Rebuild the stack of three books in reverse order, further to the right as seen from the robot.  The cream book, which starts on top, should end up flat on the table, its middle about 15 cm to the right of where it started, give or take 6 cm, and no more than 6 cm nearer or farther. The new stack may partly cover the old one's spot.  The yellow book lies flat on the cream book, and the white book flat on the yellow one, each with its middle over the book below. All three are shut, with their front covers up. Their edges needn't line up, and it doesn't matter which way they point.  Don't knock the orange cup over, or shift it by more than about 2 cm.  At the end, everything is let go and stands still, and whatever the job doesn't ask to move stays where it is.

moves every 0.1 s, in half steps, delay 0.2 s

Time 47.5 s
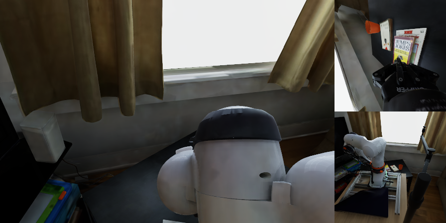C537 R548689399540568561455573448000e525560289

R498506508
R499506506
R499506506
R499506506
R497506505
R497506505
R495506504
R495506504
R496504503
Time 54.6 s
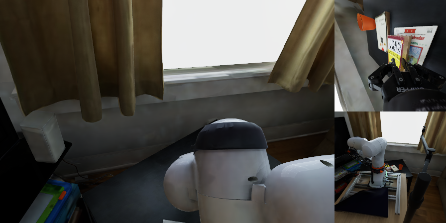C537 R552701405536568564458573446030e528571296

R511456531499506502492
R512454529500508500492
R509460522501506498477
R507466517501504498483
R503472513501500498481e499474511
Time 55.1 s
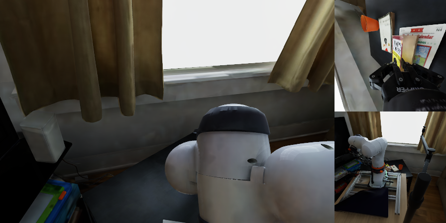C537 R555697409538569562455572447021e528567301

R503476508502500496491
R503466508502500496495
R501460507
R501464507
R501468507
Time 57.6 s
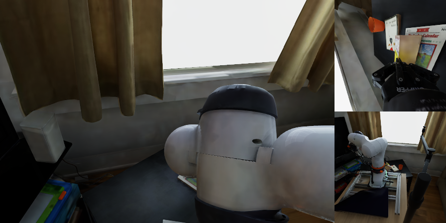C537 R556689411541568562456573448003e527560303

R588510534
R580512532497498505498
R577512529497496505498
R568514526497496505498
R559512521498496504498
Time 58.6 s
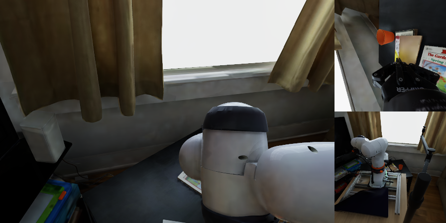C537 R582690418542567561457574449003e531572308

R520516513499498506498
R520516513
R519516512
R513516514497496505498
R507514513497496505498
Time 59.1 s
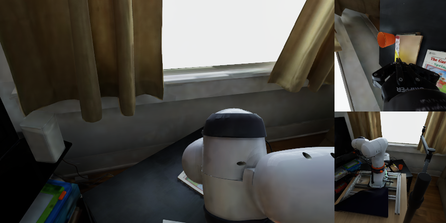C537 R586691418542567561456574449003e532575308

R503514513497496505498
R499512511499496506498
R496512512499496506498
R496512512499496506498e507508513
R496512512e507506513
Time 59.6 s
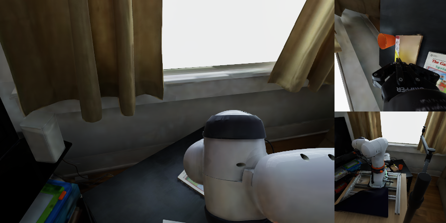C537 R588691419542567561456574449003e533576309

R499512506
R500512500
R499506497
R496504498
R496502498
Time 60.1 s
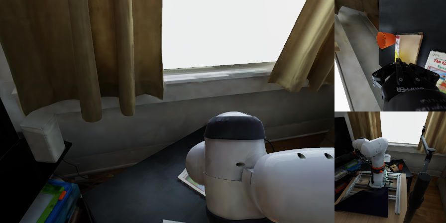C537 R588693420539568562455573448003e534578310

hold
hold
hold
hold
R499502497500502500514
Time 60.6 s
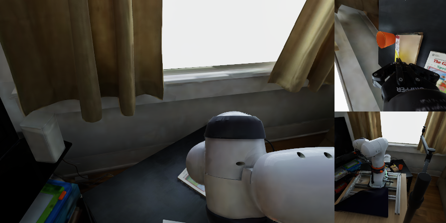C537 R587693420539568562456573448003e534578310

R499502497500502500514
R493512492500502500523
R489522486498502499513
R480534474501502498514
R475542467502502496507
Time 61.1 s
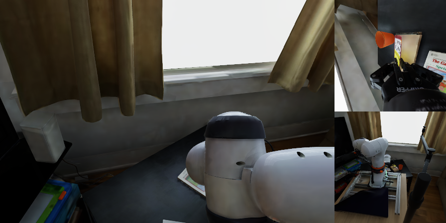C537 R587694419538569562455572447020e534578310

R463534454
R453522442503500495500
R442508438505502496500
R437498438508504497500
R442490443509508500500
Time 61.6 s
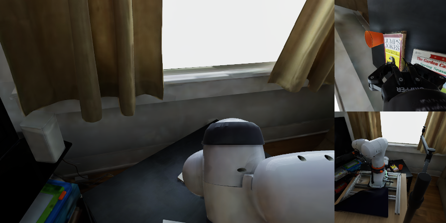C537 R579702412537571560453570446031e533579305

R443490446511510501500
R445490445512512504500
R446490447511514506500
R443492448512514506500
R442494447512514506500
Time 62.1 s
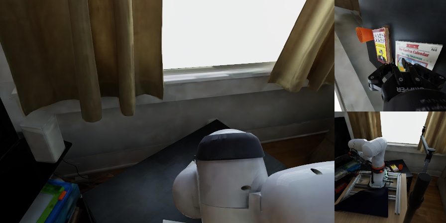C537 R564704402536571561450570449031e529576295

R441496449512514506500
R444500451513512505500
R452502457512512504500
R464504465511510501500
R475504474511508501500
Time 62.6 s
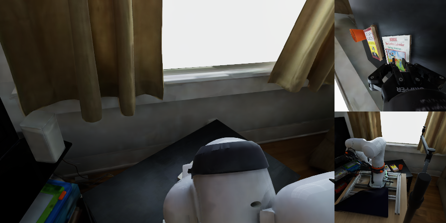C537 R551705393535571561443568454031e527572287

R485502481509508500500
R497506492509506500500
R509508500508506497500
R515512506508504497500
R518514509508504497500
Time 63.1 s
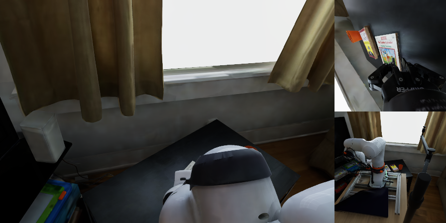C537 R543708386535571561440567457031e527572282

R519514512508502497500
R519514512508502497500
R519514515508502497500
R518514514508504497500e507522504
R518514514508504497500e506522505
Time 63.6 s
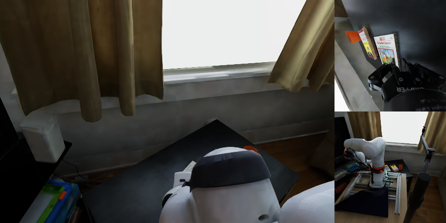C537 R543709386536571561440567457031e527573283

R519514512506502497500
R519512512506502497500
R519508512507502495500
R519506512507500495500
R517506511507500495500
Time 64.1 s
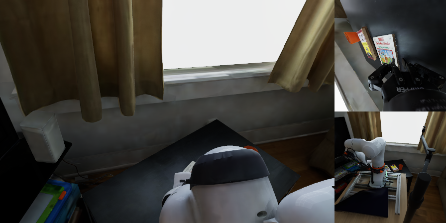C537 R543711386536571561439567458031e527573284

R520506510507500495500
R517504511508500497500
R511502510507500499500
R505502507
R501502503
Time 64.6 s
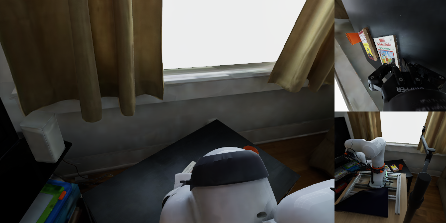C537 R545711387538569562440569459031e528574284

hold
hold
hold
hold
hold
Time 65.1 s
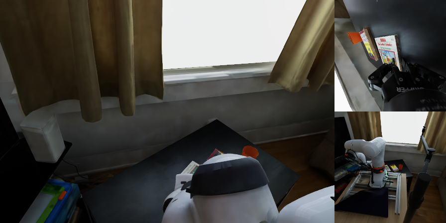C537 R545711388537567564440570461031e528576283

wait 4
R501502503
R505502507
R508502511
R511502514
R511502517
R513502518
R513496518
R512492515e497488523
R511486514e495482522
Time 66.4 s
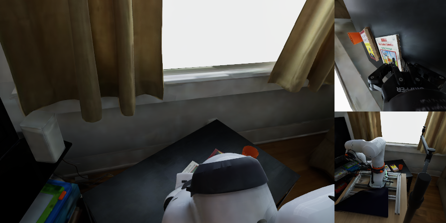C537 R546711389538567564440570462031e528577283

R512480515
R512474515
R512470515
R511466514496498503500
R513462514497496501500
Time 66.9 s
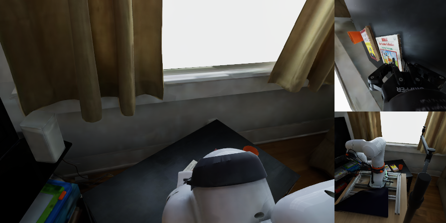C537 R548711391538567564441571461031e528577286

R515460515494484495500
R517458515492474489500
R517458515489468483500
R518456518489464478500
R518456518490468477500
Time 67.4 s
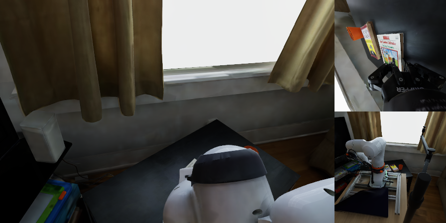C537 R548709394534568565445570455031e528576287

R518454518490472479500
R519452519494484486500
R521452520496494491500
R524442519497502494500
R526434520496508495500
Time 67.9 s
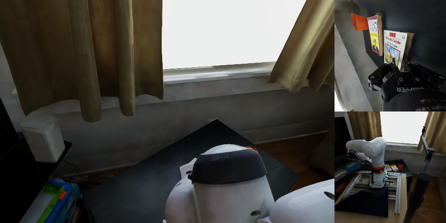C537 R551706398532568566460573445031e529576288

R528424519495512497492
R529418517494514499492
R523428507495512497477
R519442498495508497483
R514456489495506497481
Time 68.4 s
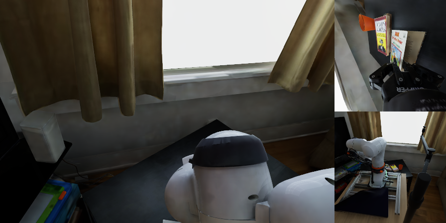C537 R554699403534567566458574447021e528573291

R512464486496504495491
R508462480496502495495
R500460473495502497500
R501446471495502497500e488430492
R501430471496502495500
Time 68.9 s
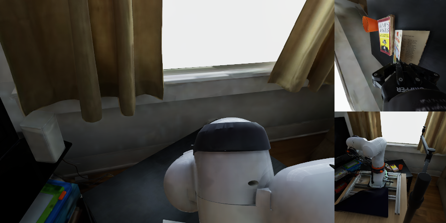C537 R554695405535567565457573447003e527568293

R504416475
R505406478
R509420478
R511436479
R515452481
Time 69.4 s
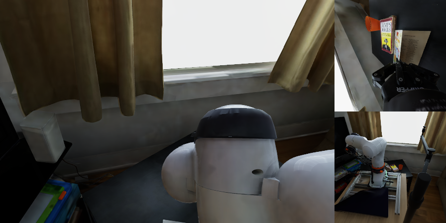C537 R552690403535568564458573446003e526562293

R515460483
R517464484
R515464483
R515466485
R510474489
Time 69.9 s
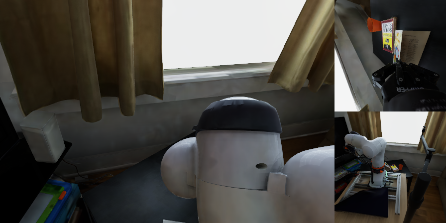C537 R553686402535568564457572446003e525558292

R508484493
R505494498
hold
R500504504
R499506506
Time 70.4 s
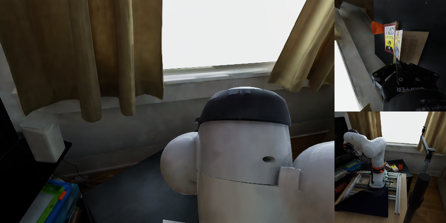C537 R554682400537568563458573446003e525554291

R497506505
R497506505
R497506505
R497506505
R497506505
R497506505
R523506521499508502498
R549506536499516502498
R551506536499518502498
R562506541499518502498
R567506541499518502498
